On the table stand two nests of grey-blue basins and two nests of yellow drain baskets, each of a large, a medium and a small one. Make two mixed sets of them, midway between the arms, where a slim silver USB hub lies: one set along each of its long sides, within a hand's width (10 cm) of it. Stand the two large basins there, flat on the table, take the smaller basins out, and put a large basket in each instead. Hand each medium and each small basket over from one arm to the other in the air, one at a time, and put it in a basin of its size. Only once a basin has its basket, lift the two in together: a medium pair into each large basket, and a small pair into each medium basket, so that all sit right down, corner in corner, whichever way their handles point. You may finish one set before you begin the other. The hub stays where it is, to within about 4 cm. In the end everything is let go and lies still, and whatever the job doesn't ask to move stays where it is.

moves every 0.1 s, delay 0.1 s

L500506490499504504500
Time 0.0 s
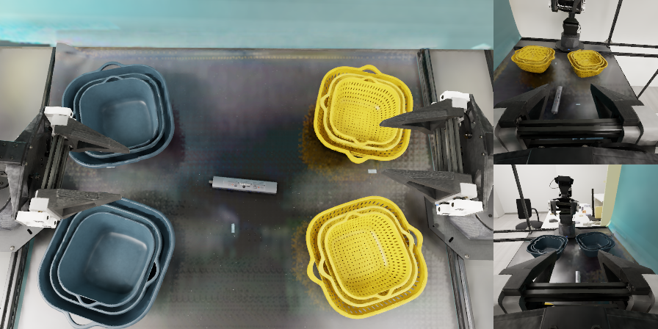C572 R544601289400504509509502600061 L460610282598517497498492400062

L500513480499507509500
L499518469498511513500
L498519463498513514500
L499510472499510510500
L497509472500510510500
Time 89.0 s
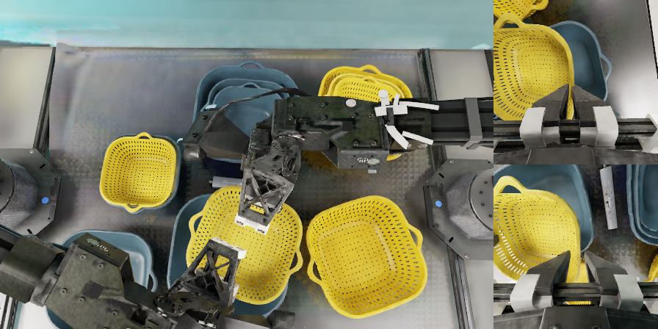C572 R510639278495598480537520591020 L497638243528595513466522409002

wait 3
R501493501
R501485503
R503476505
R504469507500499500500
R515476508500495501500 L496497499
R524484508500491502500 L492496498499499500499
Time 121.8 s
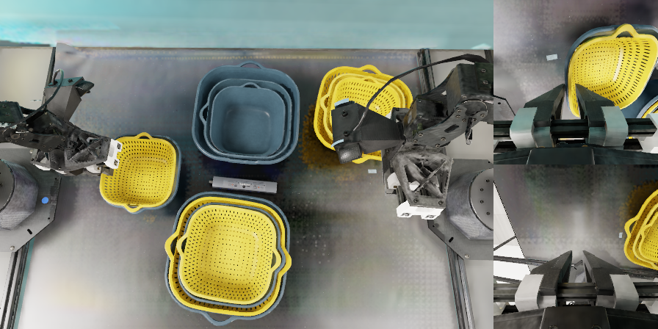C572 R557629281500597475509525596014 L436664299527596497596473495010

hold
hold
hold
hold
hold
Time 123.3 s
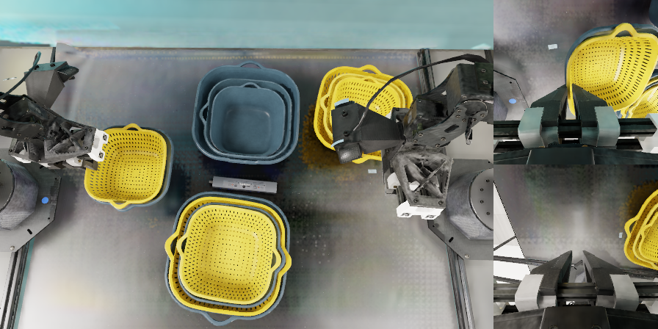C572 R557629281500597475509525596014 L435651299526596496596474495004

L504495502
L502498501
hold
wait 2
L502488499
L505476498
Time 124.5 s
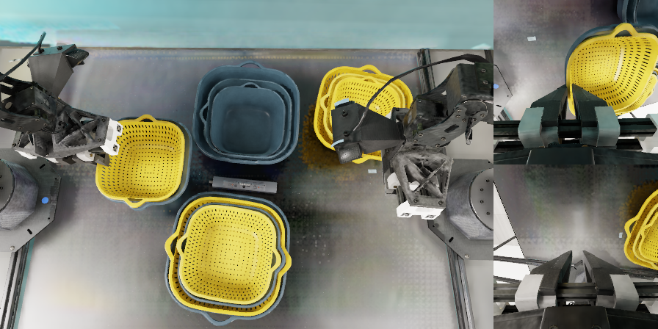C572 R557629281500597475509525596014 L446637295526596496596474496004

L532494479
L532496476
L533497473500503500497
L522498482500503499497
L521498481
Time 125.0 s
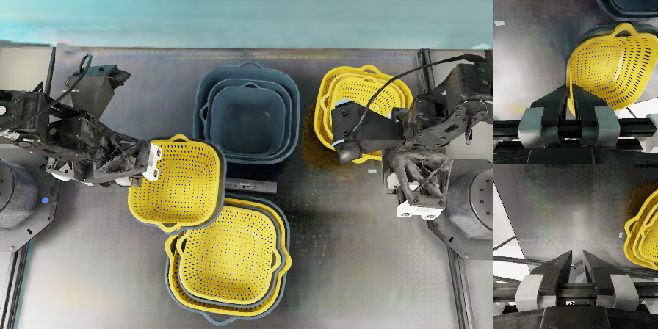C572 R557629281500597475509525596014 L460636286524597496597475494004

L523499476501501500497
L528498468
L519498477501503499497
L517499477
L518499476500502499497
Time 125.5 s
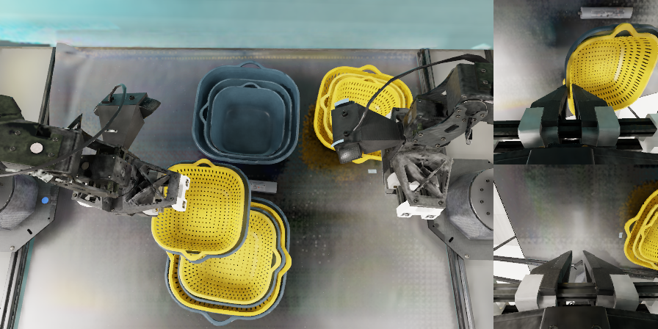C572 R557629281500597475509525596014 L470636276524597496597476493004

L518499472
L513498477
L510498482
L508499485
L507499486
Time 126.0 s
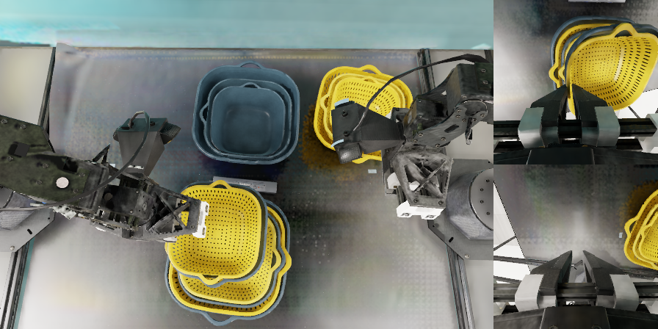C572 R557629281500597475509525596014 L476637268523597495597476492004

L506499488
L505498489
L504498491501501499497
L503499491
L502500491
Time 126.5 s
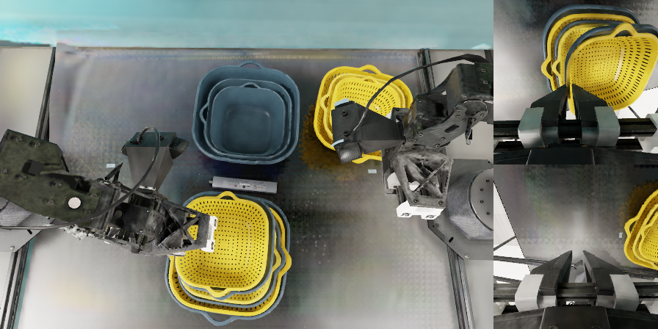C572 R557629281500597475509525596014 L479638263523597496597477492004

L502500493
L501498495
L501497497
L500496497
L500496497
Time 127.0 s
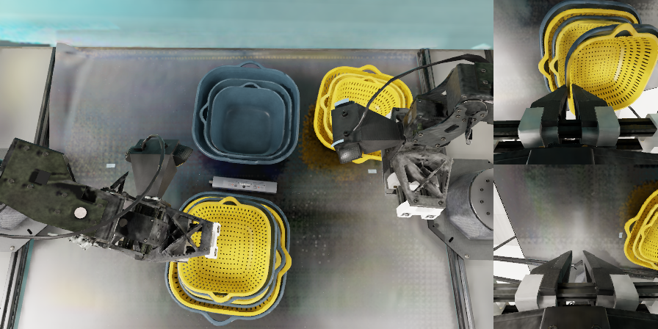C572 R557629281500597475509525596014 L480639262523597496597477491004

L499496498
L499496498
L499496498
L500496499
L500496499
L500498500
hold
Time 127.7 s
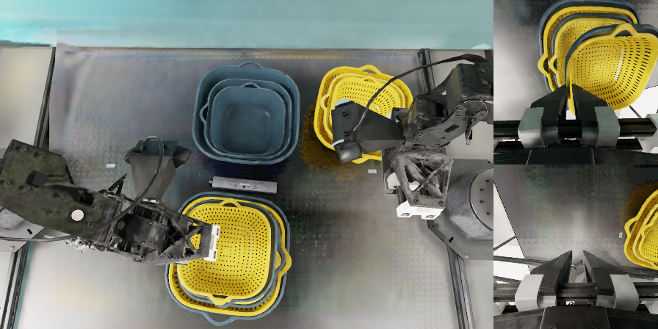C572 R557629281500597475509525596014 L480638261524597496597476491004

hold
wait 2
L499509501499502500497
L499517502499503500497
L498526503499503501497
L497529505500503502497
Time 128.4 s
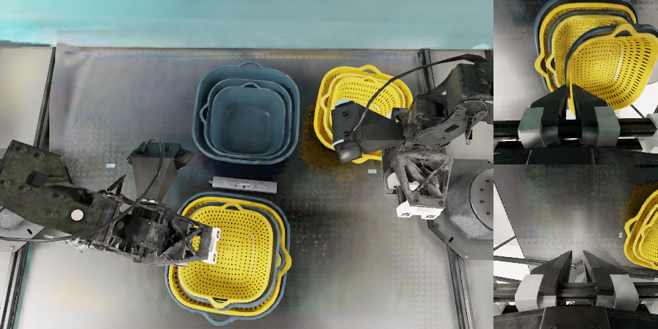C572 R557629281500597475509525596014 L481640260526596494596473488004

L496529506500502503497
L496522506
L497519505
L497519504
L496519504
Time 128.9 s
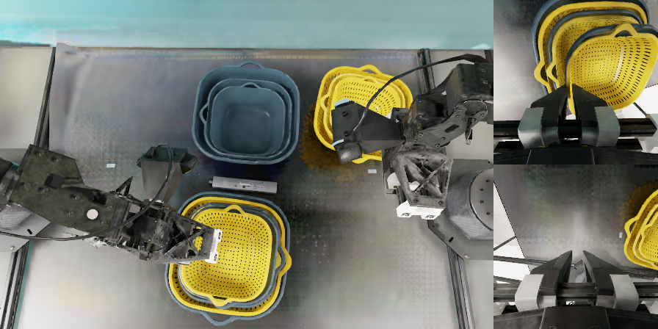C572 R557629281500597475509525596014 L481647261526596493595473486004

L495519504
L495516504
L496516504
L496516504
L495515504
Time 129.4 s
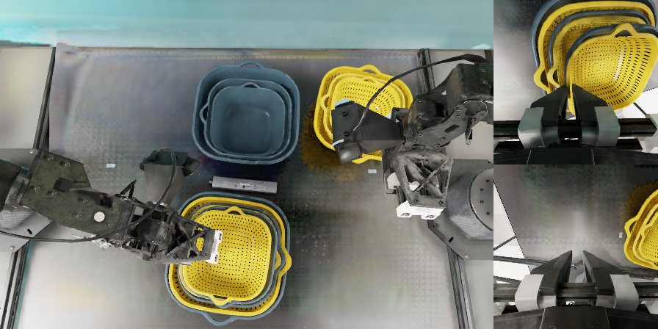C572 R557629281500597475509525596014 L481650261526596493595473486004

L496512504
L495511504
L495509504
L495510504
L496509504
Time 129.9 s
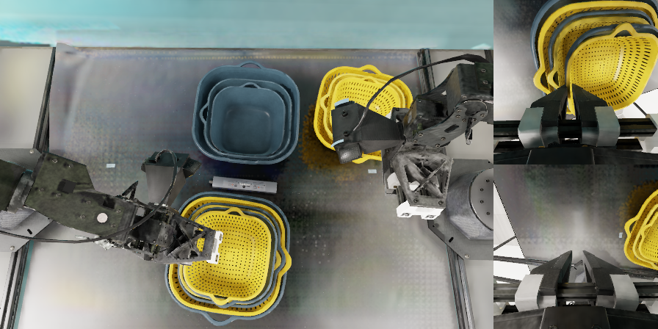C572 R557629281500597475509525596014 L481652261526596493595474486004

L497507503
L498504502
L499502501
hold
hold
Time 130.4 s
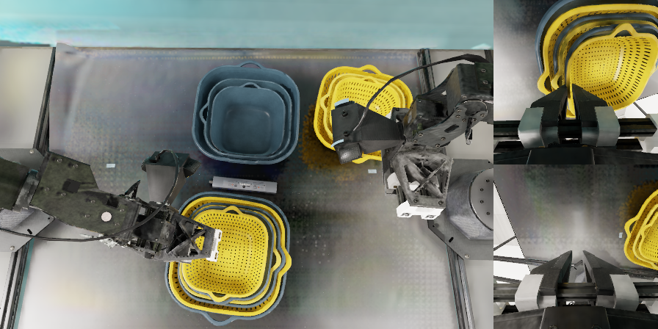C572 R557629281500597475509525596014 L480654262524597493596475486004

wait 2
L501500500500500499514
L502500500500500500511
L503500500500500500507
L502500499
L501491500
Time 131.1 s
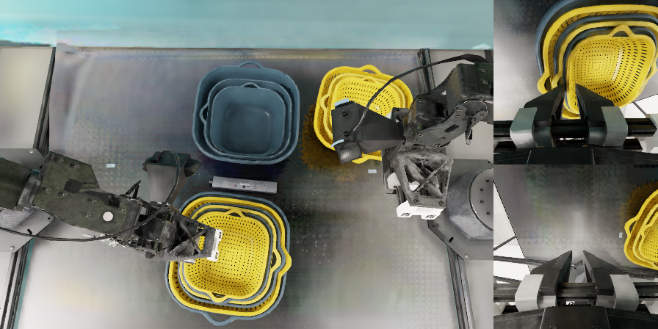C572 R557629281500597475509525596014 L480654262524597493596476486014

L499484500
L499475502
L500469503500502498500
L504475518501505499500
L507482530501508500500
